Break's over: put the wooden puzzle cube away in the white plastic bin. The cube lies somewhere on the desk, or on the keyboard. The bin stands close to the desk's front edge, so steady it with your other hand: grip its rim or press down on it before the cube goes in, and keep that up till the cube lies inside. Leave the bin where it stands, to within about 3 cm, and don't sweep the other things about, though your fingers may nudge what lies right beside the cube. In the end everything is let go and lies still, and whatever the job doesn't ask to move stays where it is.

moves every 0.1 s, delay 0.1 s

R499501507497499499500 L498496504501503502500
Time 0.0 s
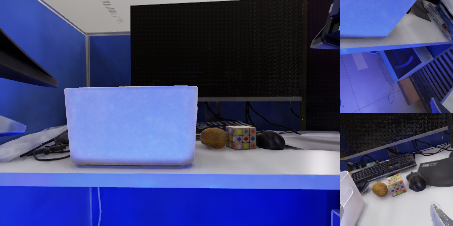C502 R559484325495501600595530504086 L465501306570535562569446452087

R497502513493498497500 L497492509503507504500
R494500522490496497500 L497482514506513506500
R493499529489495497500 L498476517509518508500
R492501532488494496500 L498475519510521509500
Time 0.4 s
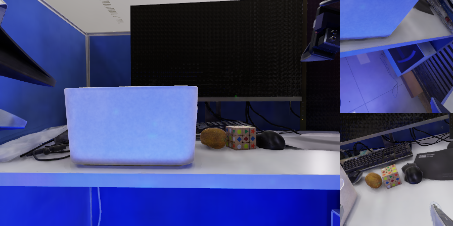C502 R558488333494519598597524502086 L462498312573541555568452445087

R490501532488493496500 L498477519511522509500
R491502533487493495500 L497479518510521509500
R492504533487494495500 L496482516509520510500
R492506532486494494500 L495484516508520510500
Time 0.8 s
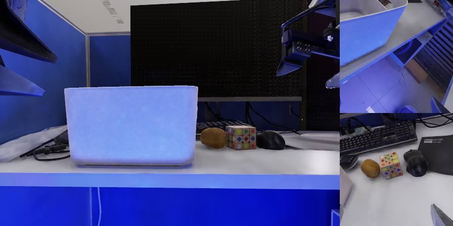C502 R555490345488538592598519505086 L460489321579546541558466426087

R493509532485494494500 L495485516507520510500
R493510531485494494500 L495486515507520510500
R494511530485494493500 L496487514507520509500
R494511530485494493500 L496488514506520509490
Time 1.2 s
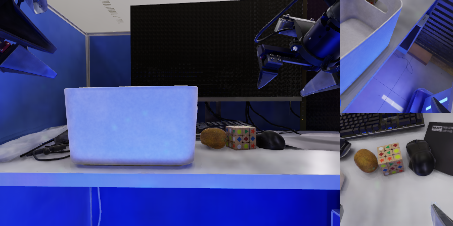C502 R552495360486559579599512509086 L457483331580555524540482410084

R495512529485495493500 L496489514506520509490
R495512528484495493492 L494492514506519509484
R495512527484494493492 L493495514505518510489
R495512525484494493492 L494497513505518510485
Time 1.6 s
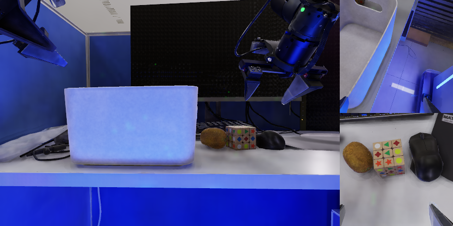C502 R550499371487573567599506512079 L455480338577563512522492403067

R496511523484494494495 L494498512505518509489
R498507512489496496500 L497499504503512506494
R499506509490497496500 L498501503502511505489
R498505511490497496500 L498500505502511505490
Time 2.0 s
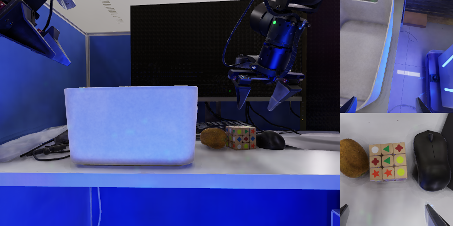C502 R549503378489584553599502517075 L453480343572569504506499400052

R498505512491497496500 L497502505502510505495
R499503506493497497500 L498501501501507504500
R499502505495498498500 L499501501500506502500
R499501505497499499500 L499502501500504501500
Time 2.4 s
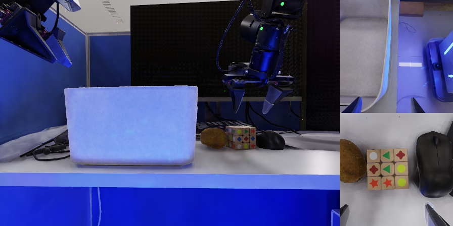C502 R548505383491589545598500520075 L452481346568573499496503400047

R499501505497499499500 L499502501500504501500
R499500505497499499500 L499501501500503502500
R499500506 L499502502499503501500
R499501505498499499500 L499502501499503501500
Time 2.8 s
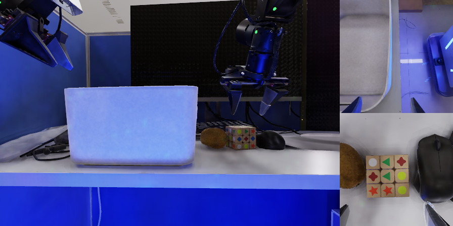C502 R547506385491590542598500520075 L451482348566575498492504400047

R500500503
L500499497
R500497500 L501498497
R500497500 L501498497
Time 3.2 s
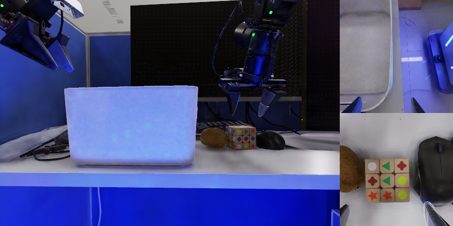C502 R547507386492591541598500521075 L451483349565576497491504400047

R500498499 L501499498
hold
hold
hold
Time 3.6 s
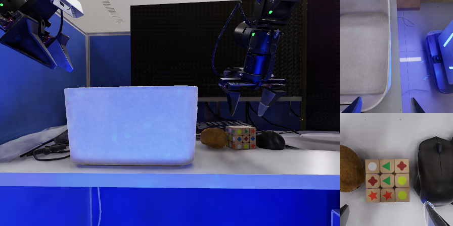C502 R547507386492591541598500521075 L451483348565576496491503400047

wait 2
R500506502500499500494 L510506499
R499514504500499500494 L519513498
R499520506 L525517499
R499523506 L524514501
R499516505 L516509502
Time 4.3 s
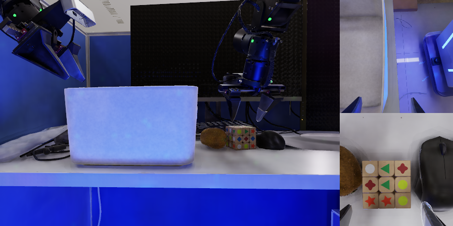C502 R547513388492591541598499522069 L460490347566575494489502401047

R499513505 L513507503
R499512505 L511507502
R499513504 L511508501
R499511503 L509507501
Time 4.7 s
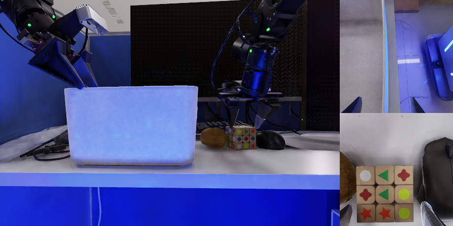C502 R546516389492591541598499522069 L465493347566575494489502401047

R499509503 L506505502
R500507502 L503502503
R500507502 L503503502502499501485
R499507502 L503504502501499501485
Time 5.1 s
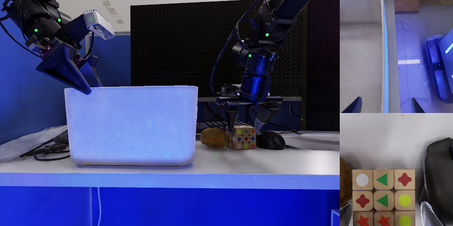C502 R546517390492591541598499522069 L466494347566575495490502401040

R499508502 L504505502501499501493
R499508502 L504505502
R499506502500500500460 L502505502501499501468
R499505501500500500460 L499503502501499501468
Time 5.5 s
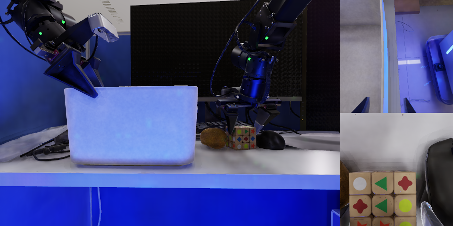C502 R546519390491591541598499522056 L468495347566575495490503401010

R500503501500500500460 L498502502501499501483
R500504501500500500460 L498502501
R500504500500500500460 L498502501
R500504500 L498502501
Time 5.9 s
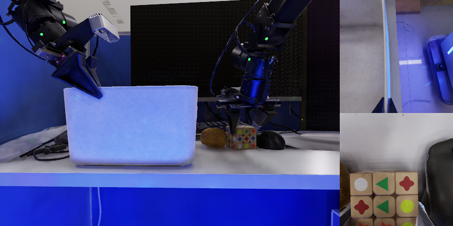C502 R546519390491591541598499522056 L468495347566575496489503401003

R500503500 L498502500
R500503499 L498502500
R500503499 L498502500
R500503499 L499502500
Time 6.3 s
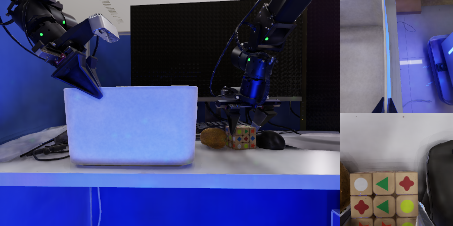C502 R546519391491590542598500522056 L468495347566575496490504401003

R501503499
R501502499 L498501500
R500502499 L498501500
R500502499
R501502499
R501502499
R500502499
R500502499
hold
R501489498
R501476498499501501490
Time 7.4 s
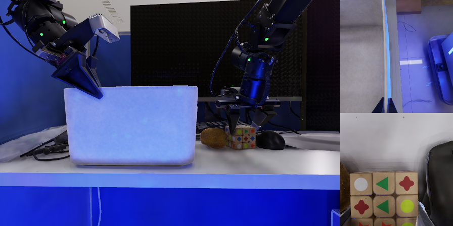C502 R546519391491590542598500522056 L468495347566575496490504401003

R497455494499502502490
R491436496501504504490
R482426494503505506490
R475427489503505506490
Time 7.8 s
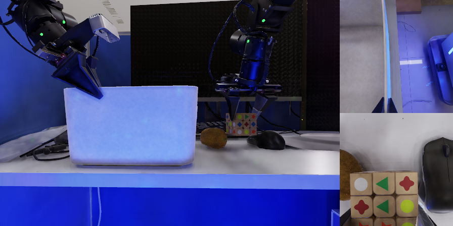C502 R544503389491592539598502518056 L468495347566575496490504401003

R469434483501504506490
R466438481501505505490
R461444479501506505490
R457452477501506506490
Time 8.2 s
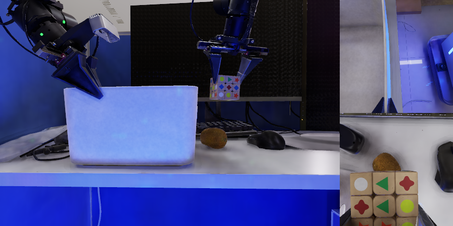C502 R527480382487591540599508513056 L468495347566575496490504401003

R460470478500506505490
R468481483500505504490
R476485488501505503490
R481485491502504503490
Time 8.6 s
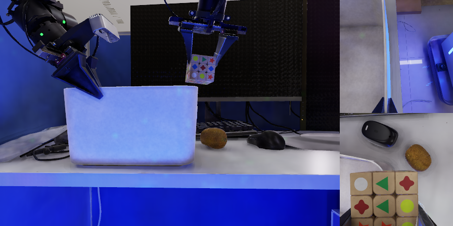C502 R515476376486592538599511509056 L468495347566575496490504401003

R488485495503503503490
R489488496503503503490
R490490497502502502490
R489490497503502502490
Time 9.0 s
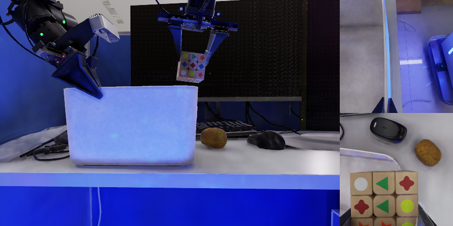C502 R511476374486591538599512507056 L468495347566575496490504401003

R491490497503502502490
R493489498503502503490
R493489499503502503490
R493489499503501503490
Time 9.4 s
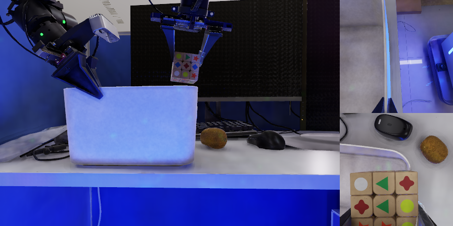C502 R507476372486592538599513505056 L468495347566575496490504401003

R492490499503501502490
R495489500503501502490
R498489501503501502490
R500488501503501502490
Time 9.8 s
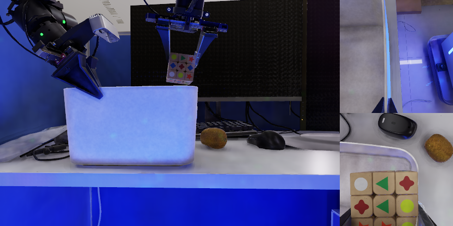C502 R506477372486592538599513505056 L468495347566575496490504401003

R500488501503501502490
R500488501503501502490
R501488501503501502490
R501490501503501502490
R500492500
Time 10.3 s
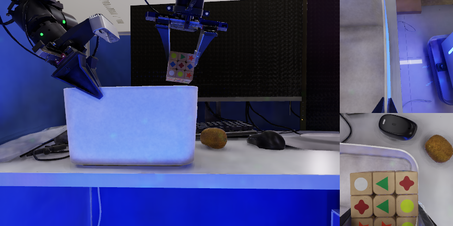C502 R506475372485591539599514505056 L468495347566575496490504401003

R500494501
R500497500
hold
hold
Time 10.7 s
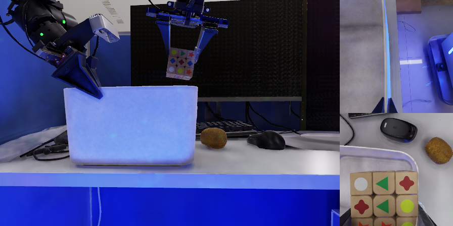C502 R506474372485590540599515505056 L468495347566575496490504401003

hold
hold
hold
R489510502
R478521504
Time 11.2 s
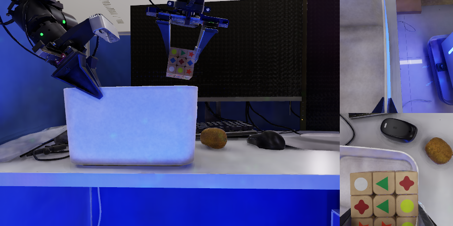C502 R505474372484590541599515504056 L468495347566575496490504401003

R472529504499499499490
R472535504
R477532505
R478531504
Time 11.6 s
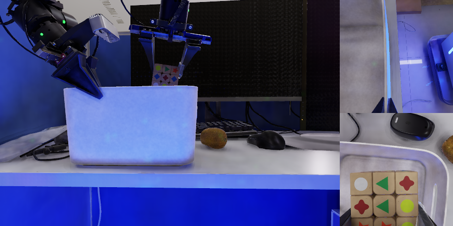C502 R495485373485590540599514506056 L468495347566575496490504401003

R479533503
R480533502
R482535501
R485536500500500499490
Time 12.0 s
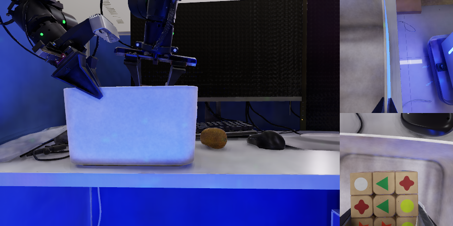C502 R487498373485590540599514506056 L468495347566575496490504401003

R487534499
R491523500
R494519499
R497518499
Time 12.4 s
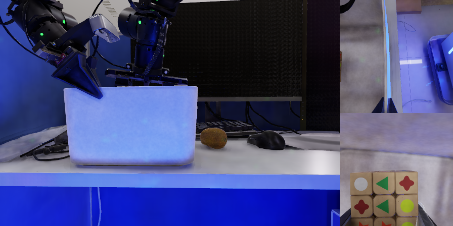C502 R484506372485590540599514506056 L468495347566575496490504401003

R498518498
R497513499500500499490
R498510499
R498511499
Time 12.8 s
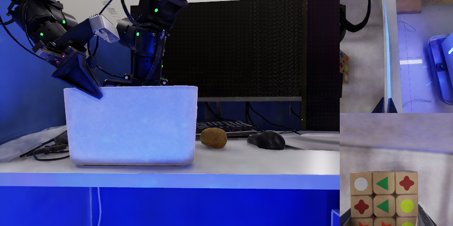C502 R483511371485590540599513506056 L468495347566575496490504401003

R500513498
R500512498
R500512498
R499509499
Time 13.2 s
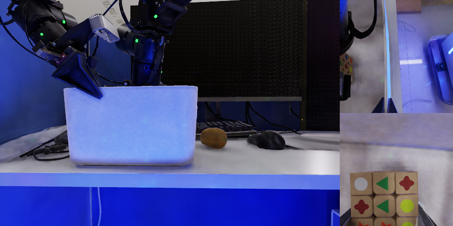C502 R483514370486591539599513506056 L468495347566575496490504401003

R500506499
R500504500
R500503500
hold
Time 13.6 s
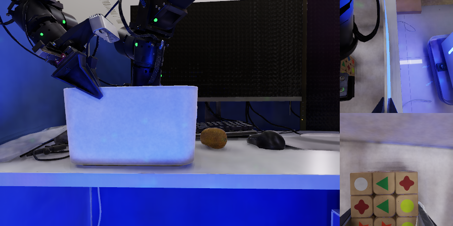C502 R483515370486591540599513506056 L468495347566575496490504401003

R500502500
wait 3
R500501500499500500518
R500501500500500500518
R501501499500500500515
R501501499
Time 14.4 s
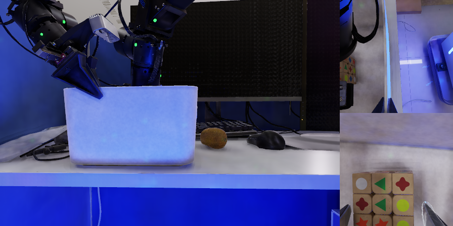C502 R483516370486591540599513506073 L468495347566575496490504401003

hold
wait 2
R501488502
R502476505
R506467506
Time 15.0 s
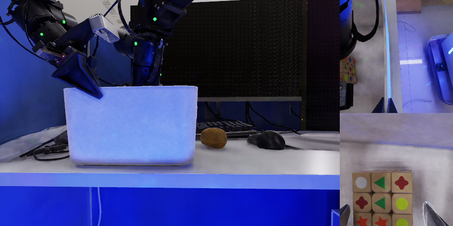C502 R483511371486590541599513506073 L468495347566575496490504401003

R511467504
R513469502
R515468501
R518469499499499500500
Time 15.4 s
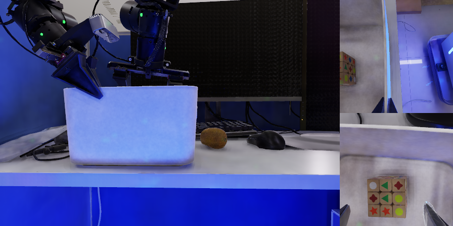C502 R487497374486590541599513505073 L468495347566575496490504401003

R519469497
R521467497 L500500500500500500516
R523468496 L500500500500500500516
R523471496 L504498500500501498511
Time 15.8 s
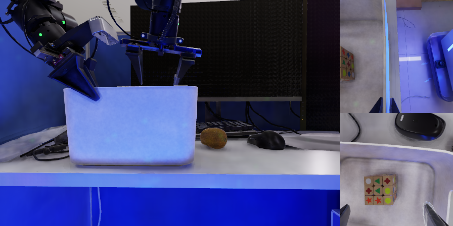C502 R494486373486590541599514504073 L465498347562579496492501400016

R530468494499499501513 L499482502502503495540
R536464491499499501513 L488471502502502495540
R531463484500499501506 L475463501501502496534
R522466478 L469459499501502497515
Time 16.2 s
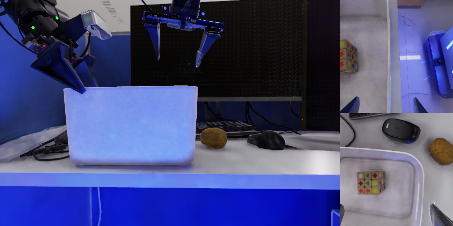C502 R508470370485589542599515503085 L458488348563577497492502400063

R512474475 L474462498501502496505
R509481477 L480470496500503497500
R504490486 L492483497500503497500
R501498494 L500492497500502497500
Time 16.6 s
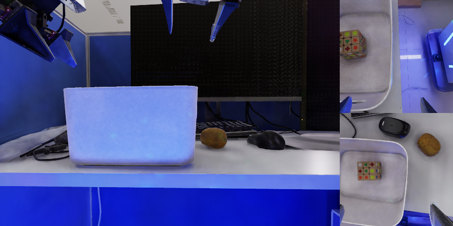C502 R511462364484589542599515504085 L450479348563577497492503400066

R499502499 L505497499500502497500
R499502499 L505497500501501497500
R499502499 L505496501501501497500
R498502499 L505496501501501497500
